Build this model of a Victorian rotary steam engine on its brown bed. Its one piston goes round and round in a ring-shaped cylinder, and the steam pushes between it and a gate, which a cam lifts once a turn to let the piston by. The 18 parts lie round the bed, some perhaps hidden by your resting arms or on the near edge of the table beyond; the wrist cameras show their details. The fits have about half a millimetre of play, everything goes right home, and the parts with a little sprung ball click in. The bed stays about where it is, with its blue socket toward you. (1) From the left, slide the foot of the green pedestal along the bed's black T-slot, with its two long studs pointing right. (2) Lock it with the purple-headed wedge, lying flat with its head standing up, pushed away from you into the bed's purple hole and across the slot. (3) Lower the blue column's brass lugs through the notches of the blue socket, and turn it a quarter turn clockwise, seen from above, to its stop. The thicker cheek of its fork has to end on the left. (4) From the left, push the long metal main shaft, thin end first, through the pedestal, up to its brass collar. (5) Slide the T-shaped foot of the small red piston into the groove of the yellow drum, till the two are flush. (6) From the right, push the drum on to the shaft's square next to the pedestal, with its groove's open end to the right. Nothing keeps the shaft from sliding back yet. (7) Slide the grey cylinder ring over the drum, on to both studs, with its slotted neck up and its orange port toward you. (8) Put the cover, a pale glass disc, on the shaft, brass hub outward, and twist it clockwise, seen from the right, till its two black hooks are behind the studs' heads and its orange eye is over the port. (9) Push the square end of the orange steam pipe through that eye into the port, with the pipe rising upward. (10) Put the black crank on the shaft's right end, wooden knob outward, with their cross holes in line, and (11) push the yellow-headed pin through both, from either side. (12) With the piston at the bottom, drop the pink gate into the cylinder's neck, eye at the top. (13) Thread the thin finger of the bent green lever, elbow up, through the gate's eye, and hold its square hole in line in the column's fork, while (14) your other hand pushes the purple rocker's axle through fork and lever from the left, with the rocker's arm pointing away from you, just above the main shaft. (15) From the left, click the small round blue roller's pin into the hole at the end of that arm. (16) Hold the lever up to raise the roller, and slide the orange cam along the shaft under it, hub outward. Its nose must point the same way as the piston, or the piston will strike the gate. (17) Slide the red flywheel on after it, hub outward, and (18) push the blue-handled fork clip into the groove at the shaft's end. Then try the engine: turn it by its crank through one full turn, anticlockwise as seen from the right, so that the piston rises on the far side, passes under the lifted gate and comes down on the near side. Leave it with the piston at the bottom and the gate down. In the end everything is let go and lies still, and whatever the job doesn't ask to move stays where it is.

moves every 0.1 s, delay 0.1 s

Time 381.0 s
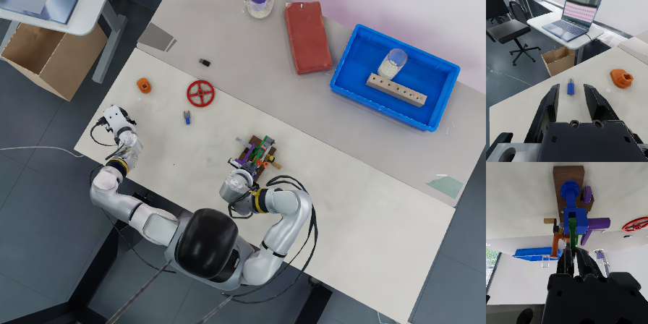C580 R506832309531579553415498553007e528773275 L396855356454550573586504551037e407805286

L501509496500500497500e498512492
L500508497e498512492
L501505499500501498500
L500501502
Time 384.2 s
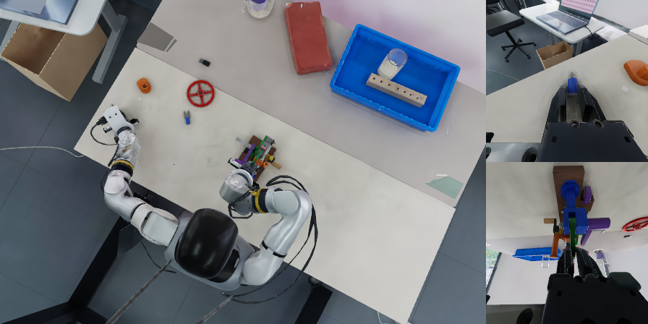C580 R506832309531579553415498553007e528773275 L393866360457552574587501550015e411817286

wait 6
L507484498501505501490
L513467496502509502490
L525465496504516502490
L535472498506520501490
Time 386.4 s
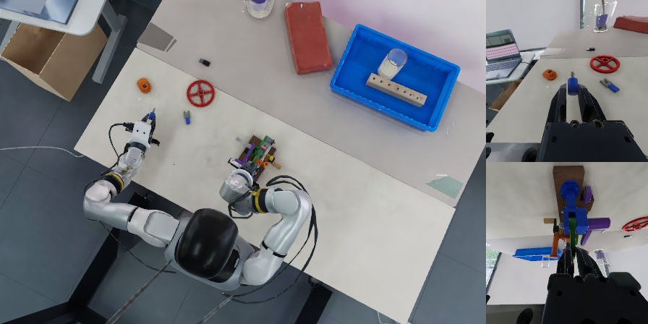C580 R506832309531579553415498553007e528773275 L430849351529533590592517464015e403804279

L533490492507523505490
L533490493507523505490
L532491492506523505490
L532492492506523505490
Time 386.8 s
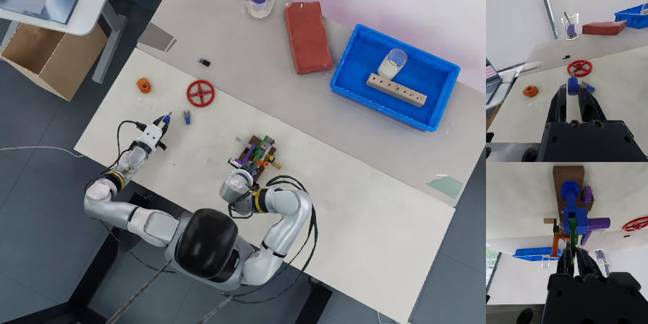C580 R506832309531579553415498553007e528773275 L443846348552530580577524441015e403804280

L531493492506522504490
L531493492506522504490
L531494491506522505490
L531494491506523505490
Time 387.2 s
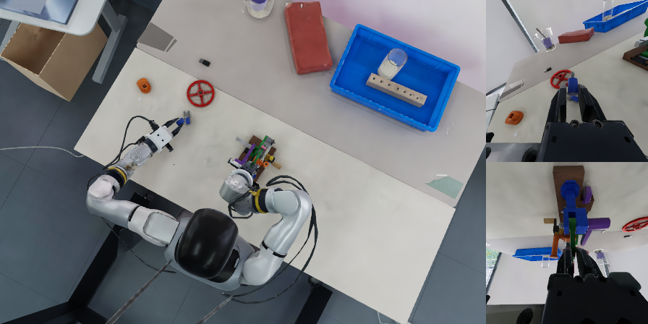C580 R506832309531579553415498553007e528773275 L454844345571528565557532424015e405806282

L531495491506523505490
L530496491505522505490
L529496491505522505490
L529496491505522505490
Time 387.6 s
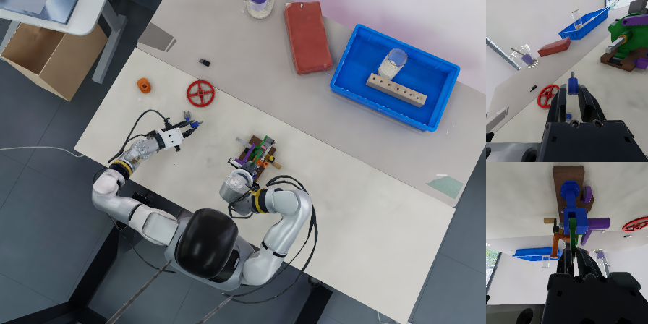C580 R506832309531579553415498553007e528773275 L466842341585529544531540414015e408809286

L529497492505522505490
L529497492506522505490
L529497491506522505490
L529497491506522505490
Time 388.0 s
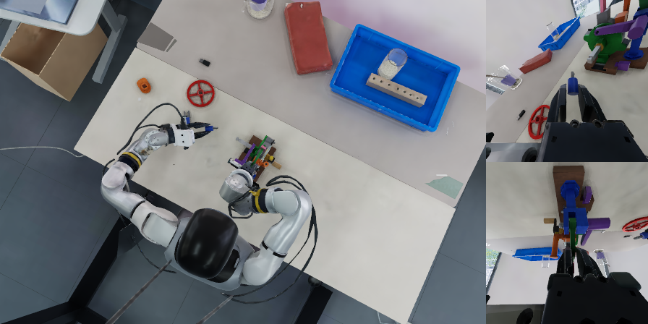C580 R506832309531579553415498553007e528773275 L477842338592532521504547412015e414812292

L529497491505522505490
L529497492505522505490
L528498492505521504490
L525499493505519504490
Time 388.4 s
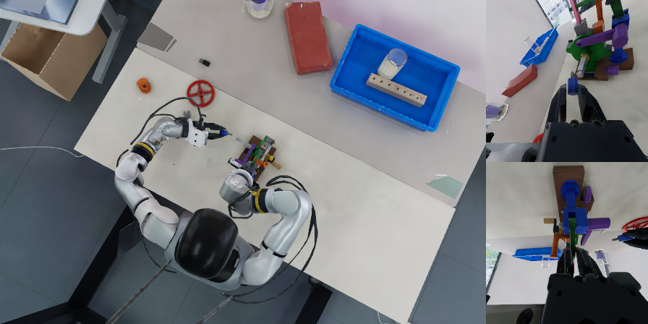C580 R506832309531579553415498553007e528773275 L489841334593537497477551417015e423815298

L517499496504514503490
L514498497503510502490
L513496497502507500490
L514494497502506500490
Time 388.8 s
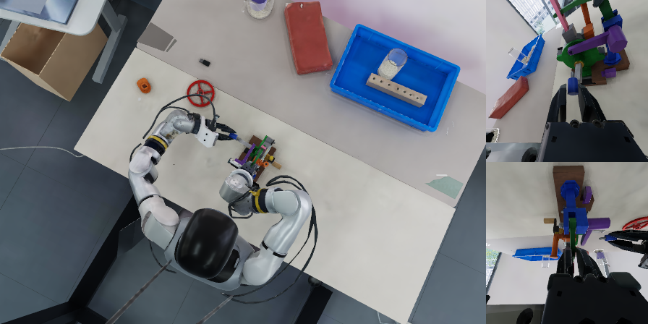C580 R506832309531579553415498553007e528773275 L494843332590541485463552423015e430816302

L512493498502505499490
L511493498502505499490
L511493498502504499490
L511493498502504499490
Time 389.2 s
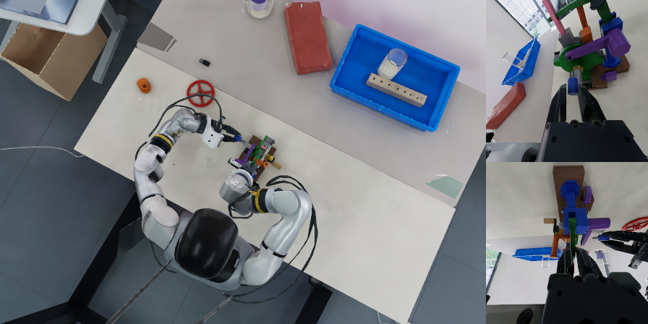C580 R506832309531579553415498553007e528773275 L497843330588542480458552426015e434816303

L511493498502504499490
L509493500502503498490
L506492501502502498490
L504492502
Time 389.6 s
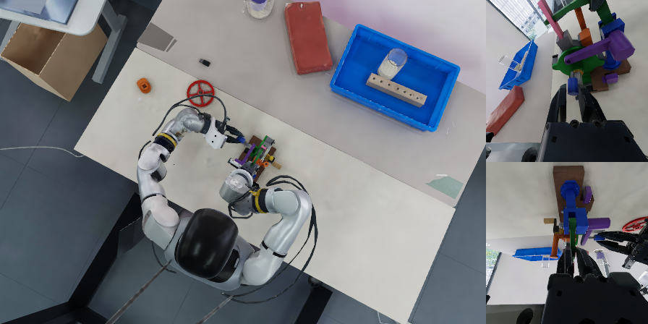C580 R506832309531579553415498553007e528773275 L499844330587543478456553427015e436816304

L504491501
L504491502
L505491501
L504492501
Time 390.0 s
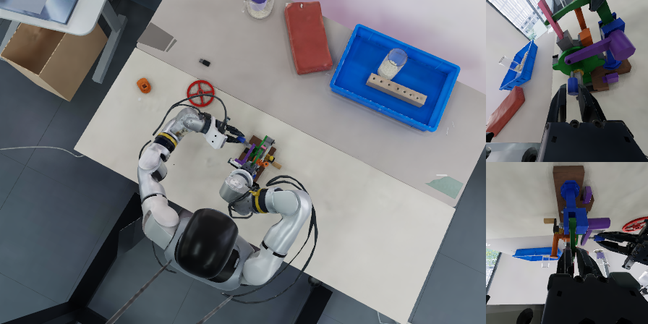C580 R506832309531579553415498553007e528773275 L500843330587543478455554428015e436816304

L502495501
L502496500
L501498500
hold
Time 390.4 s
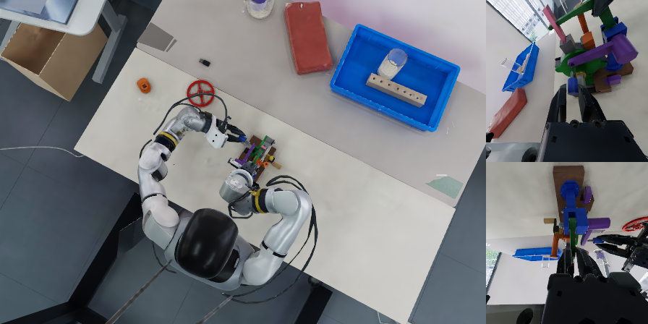C580 R506832309531579553415498553007e528773275 L500842330588542478456554429015e436815304

hold
L501498498
L502497496500499500490
L503496495
L502499494499498501490
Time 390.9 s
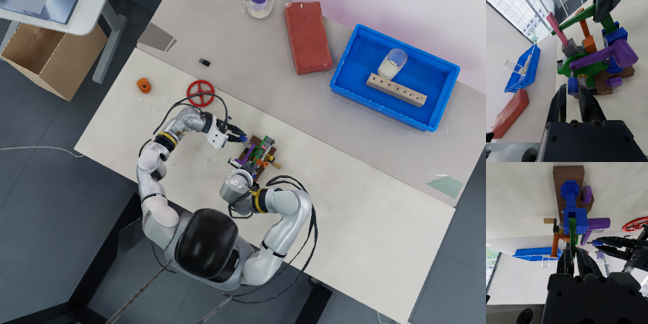C580 R506832309531579553415498553007e528773275 L501840329588541478457555429015e435815304

L501501496
L500503498
L500504499
L499504500
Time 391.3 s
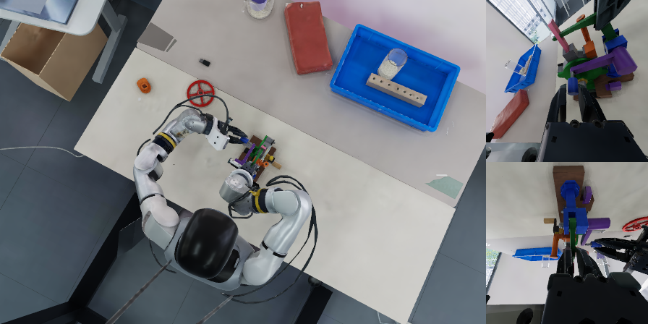C580 R506832309531579553415498553007e528773275 L502839328589541479458555428015e433815304

L499504499
L498504500
L498503500
L499502500
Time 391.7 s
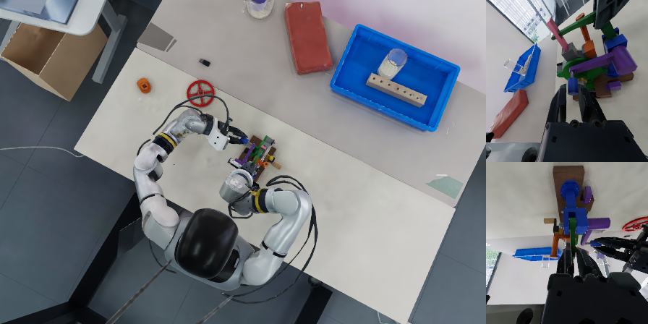C580 R506832309531579553415498553007e528773275 L502840328588542479457554428015e433815304

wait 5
L500501500
hold
hold
L501500499
L502500498
L503500497
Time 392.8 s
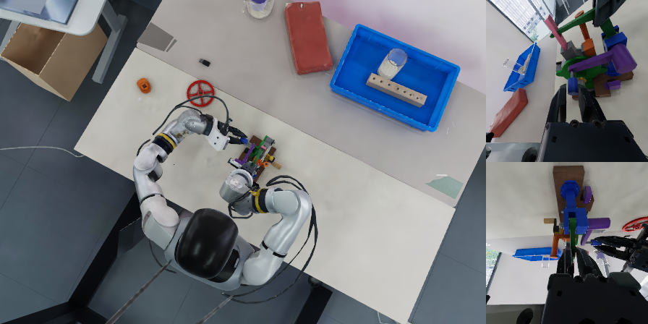C580 R506832309531579553415498553007e528773275 L502840328588542479457554428015e433815304

L504500498
L502500499
hold
hold
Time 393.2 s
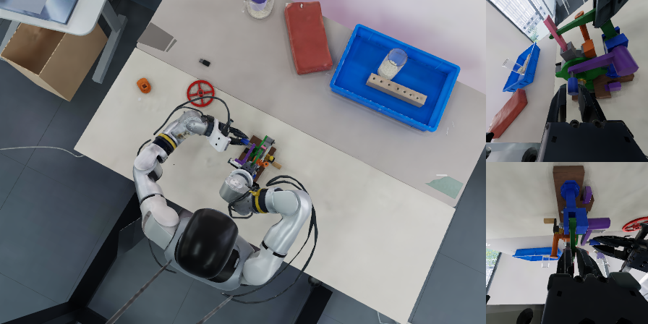C580 R506832309531579553415498553007e528773275 L502840327588542479457554427015e433815304

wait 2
L503500498
L505499497
L506499496
L506499495501502500490
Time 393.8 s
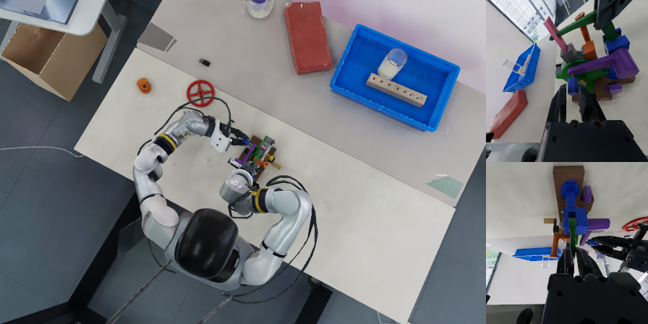C580 R506832309531579553415498553007e528773275 L503840327588542480458554427015e433815304

L506499495
L506499496
L506498496
L506498496
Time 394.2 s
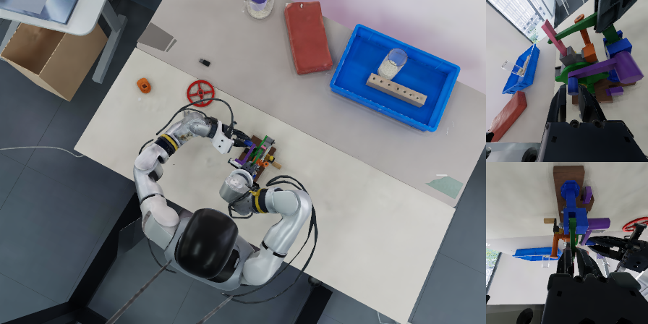C580 R506832309531579553415498553007e528773275 L505840326588542479457554428015e433815304

L505498496
L504498496500502499490
L503497496
L503498496
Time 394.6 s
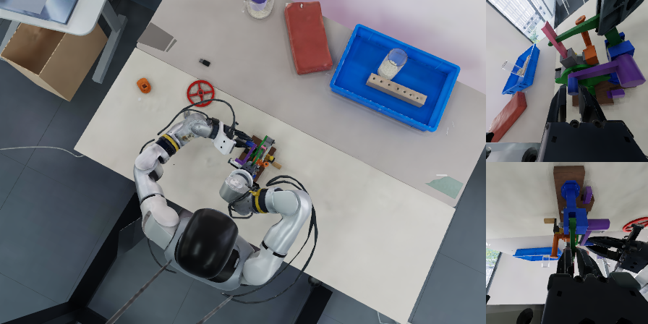C580 R506832309532579553415498553007e528773275 L506840325588542479457554428015e433815304

L503498497
L502498497
L502497497
L502497496
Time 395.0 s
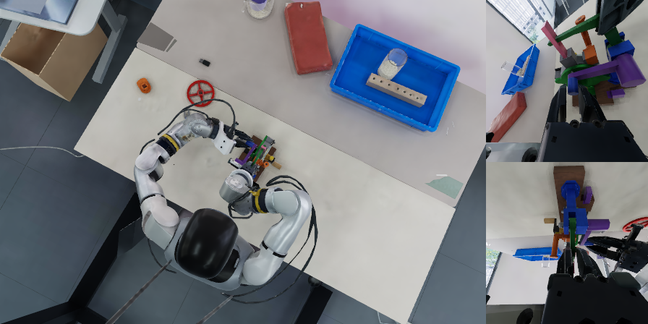C580 R506832309532579553415498553007e528773275 L506840325588542479457554428015e434815304

L502497497
L502498497
L502498497
L502498498
L502498498
L501499500
L500499501
L500499501500500499514
L500499501500500499512
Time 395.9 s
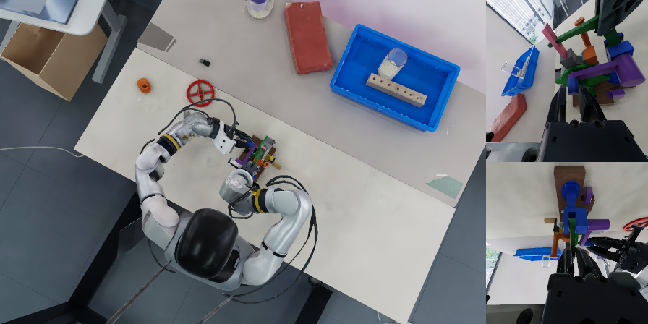C580 R506832309532579553415499553007e528773275 L506840325588542478456555429017e434815304

L500499501500499499509
L499501503
L499500503
L499501503
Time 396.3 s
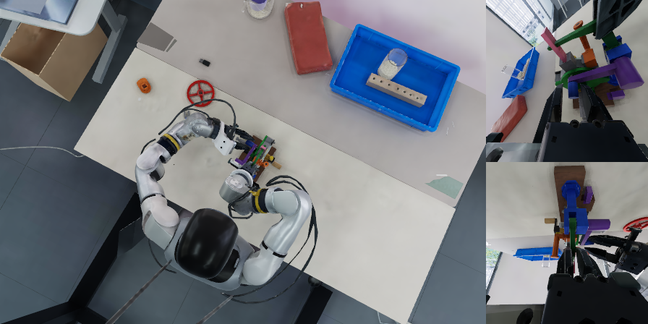C580 R506832309532579553415499553007e528773275 L506839325588541477456555430026e434815304

L493494504
L486487504499496500500
L482481503499496500500
L482479502498496499500
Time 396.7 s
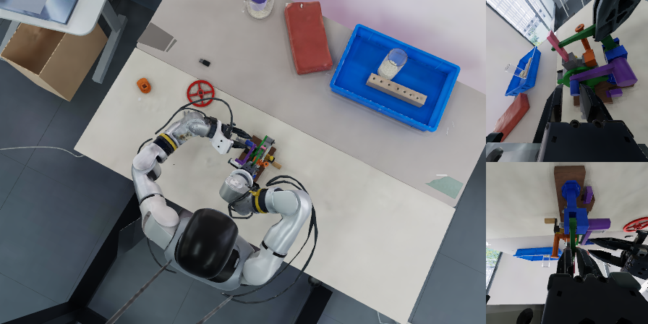C580 R506832309532579553415499553007e528773275 L502836325589542479457555428026e431813304

L491478512498491495522
L498479524497485492522
L503481533496480490512
L503482536496479489500
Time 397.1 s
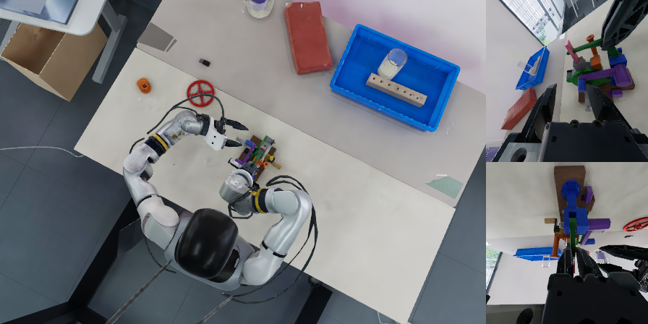C580 R506832309532579553415499553007e528773275 L502829331594534490471556422047e427811303

L499484538496478489500
L496485539496478490500
L491486540495478490500
L489487540495478490500
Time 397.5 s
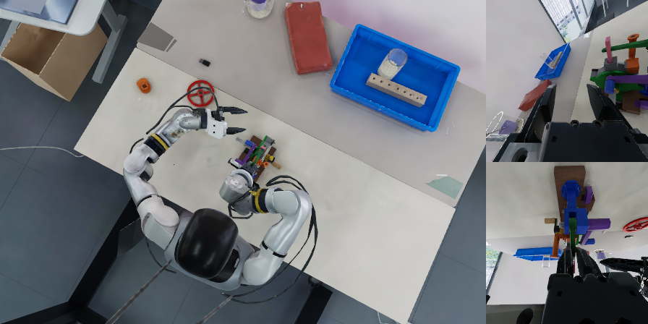C580 R506832309532579553415499553007e528773275 L502823342597522512498554416047e427812303

L486489540495477490500
L484490539495477491500
L481492538494478492500
L478493538494478492500
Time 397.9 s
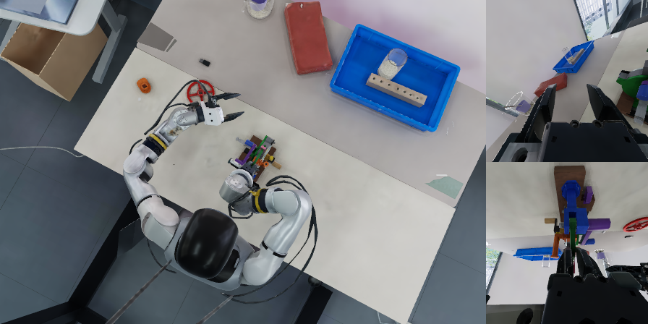C580 R506832309532579553415499553007e528773275 L498820354593512534525548416047e427812302

L475495538494478492500
L473497536494477492500
L470499535493477492500
L468501533493478493500
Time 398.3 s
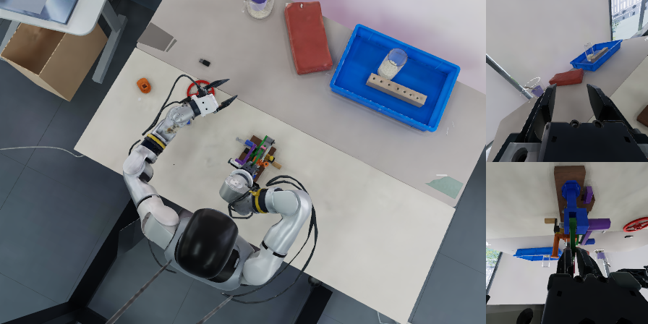C580 R506832309532579553415499553007e528773275 L490819366582507556550538422047e426813302

L466503531493478493500
L464506530493478494500
L462508528492478494500
L460509526492478494500
